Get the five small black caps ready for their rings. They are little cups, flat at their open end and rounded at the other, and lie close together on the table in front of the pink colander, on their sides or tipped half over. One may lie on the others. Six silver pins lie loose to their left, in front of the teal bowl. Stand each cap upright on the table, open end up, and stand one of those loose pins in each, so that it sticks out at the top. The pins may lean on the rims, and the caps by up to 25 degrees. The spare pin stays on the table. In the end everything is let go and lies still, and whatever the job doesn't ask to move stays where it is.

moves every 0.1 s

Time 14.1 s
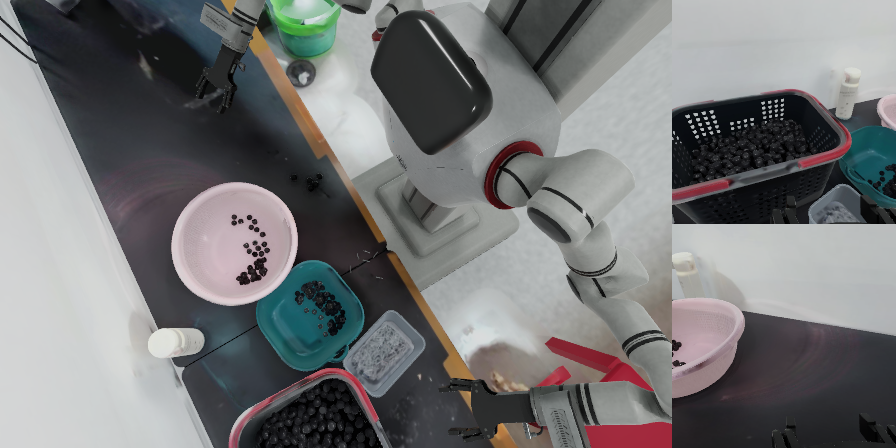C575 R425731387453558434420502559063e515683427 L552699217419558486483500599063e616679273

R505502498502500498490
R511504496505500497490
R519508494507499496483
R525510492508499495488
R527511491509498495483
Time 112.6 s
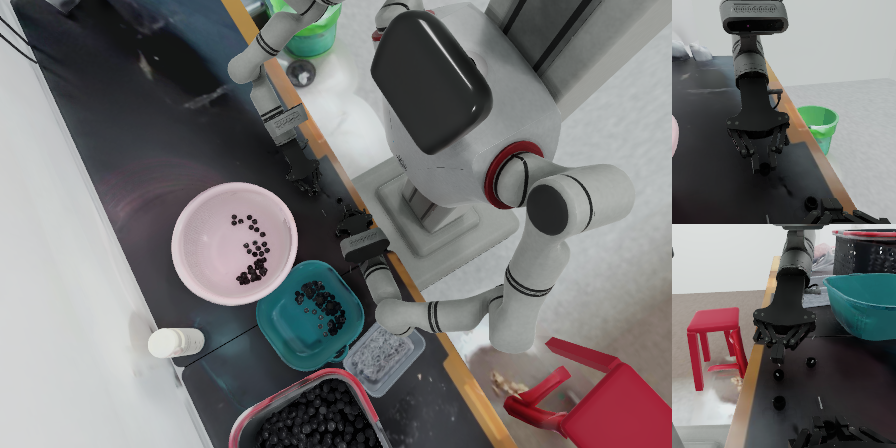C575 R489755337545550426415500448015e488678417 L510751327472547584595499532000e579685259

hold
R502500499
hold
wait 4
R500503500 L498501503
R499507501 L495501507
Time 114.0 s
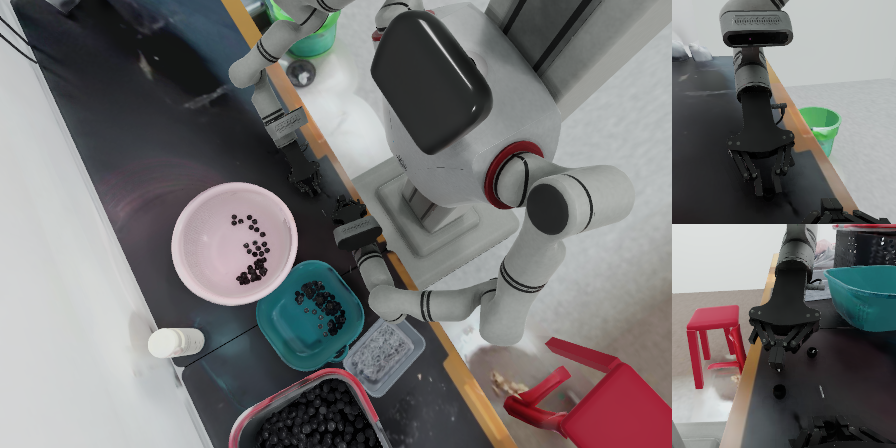C575 R490759338546550426415501448015e487680412 L506752334471547583594499533000e576687262

R500502498 L493503511
R499501499499501501514 L495504509
R499501500500501501508 L497505507
L498506503
L499505501
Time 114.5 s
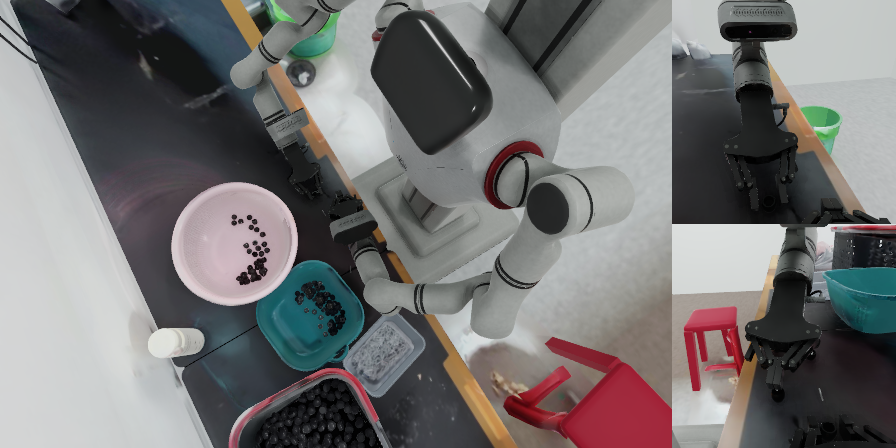C575 R490760337545550426414500449023e488681413 L504755337472547583595499533000e573688265

R498499503 L499505500e496498496
R497496504 L499505500e496498496
R496492506 L499505497
R496489508 L499504498
R496492507 L499501500500500500514
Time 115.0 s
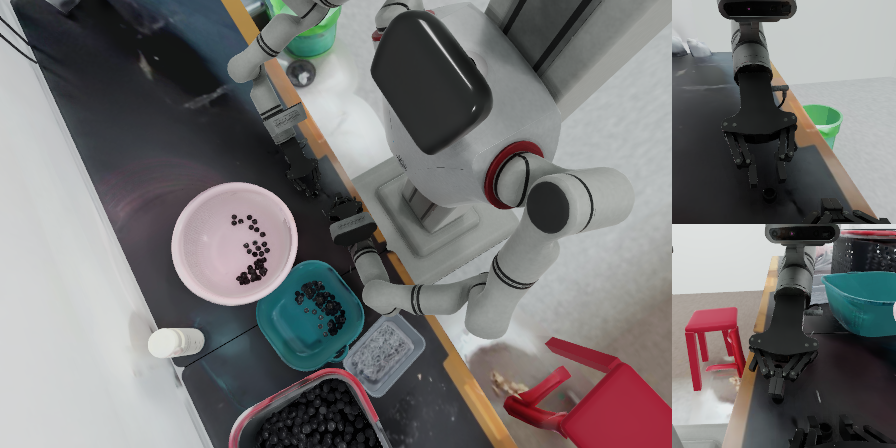C575 R488756339545550426414500448023e488679416 L504757337471547583594499533002e571687264

R497496506 L500500500500500500508
R497496504 L500500500500500501505
R497496503
R497496503 L500497499e500496493
R498496503 L499494499e500495490
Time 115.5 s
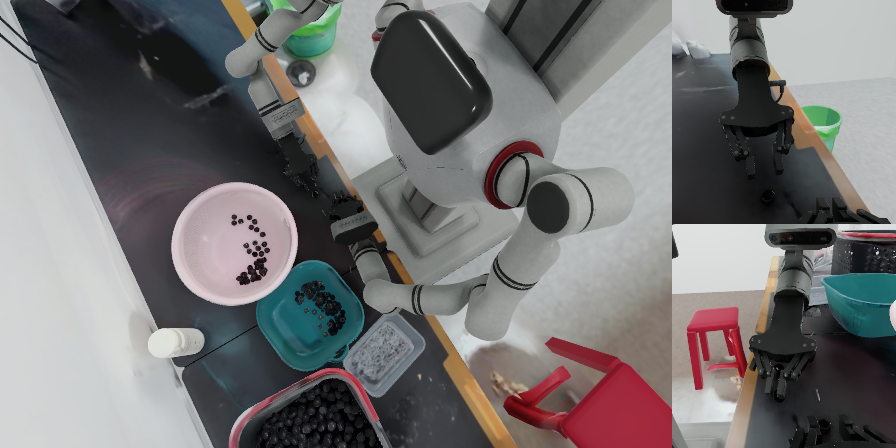C575 R488754341545550426414500448023e488678418 L504757337471547584595500533008e571687264

R497497503 L499492495
R497497503 L500491494
R497497503 L499495494494501500500
R497497503 L498499493488502500500
R497498503 L496500492484505503500
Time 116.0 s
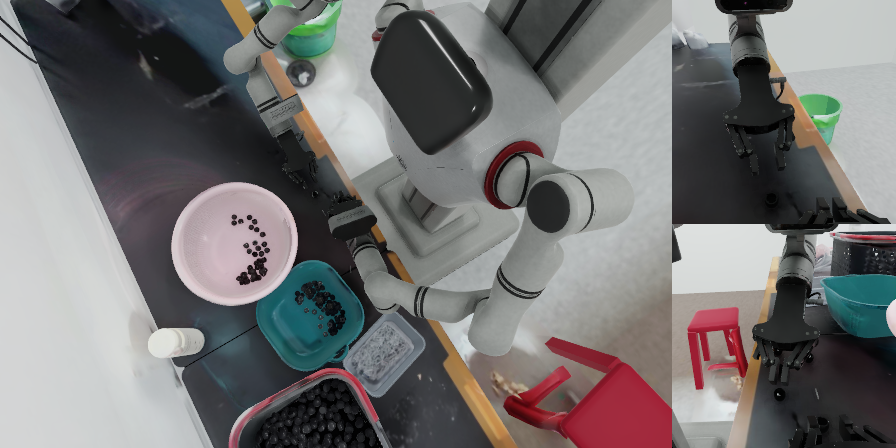C575 R487753342545550426414500448023e488677419 L504753335473556579595502531008e571683257

R497498503 L495502492483507505500
R497498502 L493502493483510507500
R497498502 L493502494484511508500
R498499502 L493502495485512509500
R497499503 L495502496486513508500
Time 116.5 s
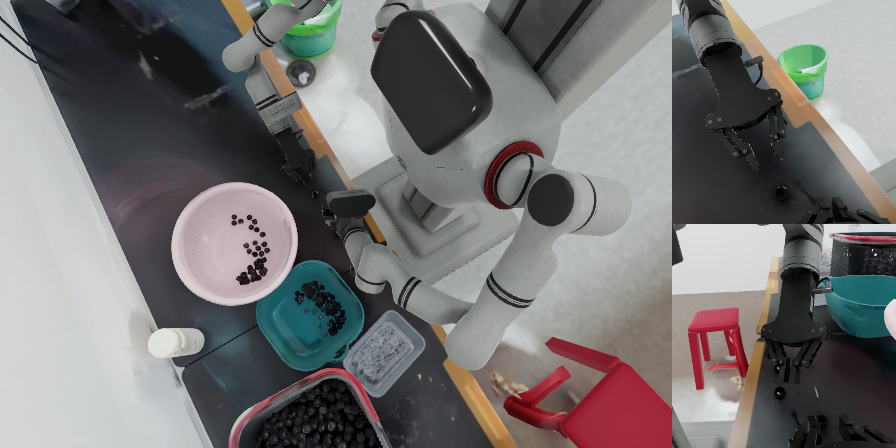C575 R486753343545550426414501448023e487677419 L501755333478573565597519511008e560675251

R497499503 L495502496487513508500
R497499502 L495502497487514508500
R498499501 L496502497487514507500
R497499501 L496501499488515508500
R497498502 L498501500489516507500e483495507
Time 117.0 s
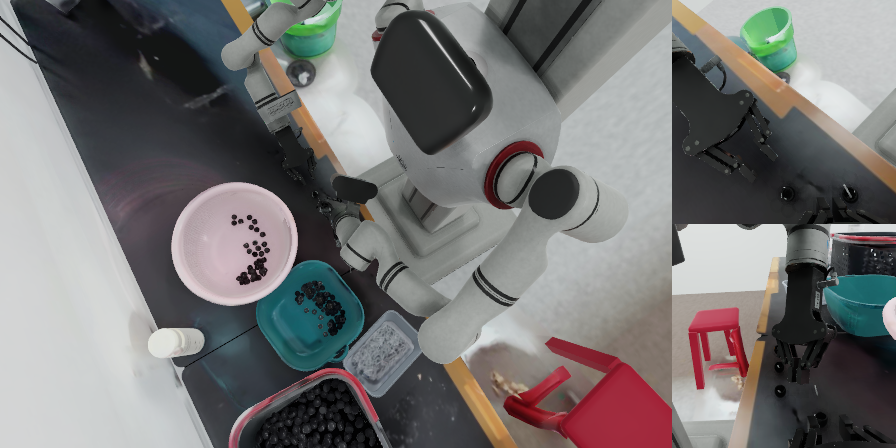C575 R486752344545550426414501448023e487677419 L499755332481583553594531485008e550670251

R497498502 L498502499490516506500
R498499502 L496501500491515506500
R498499501 L497501498490515506500
R498500501 L498501499490517506500
R497500502 L498501499491517506500
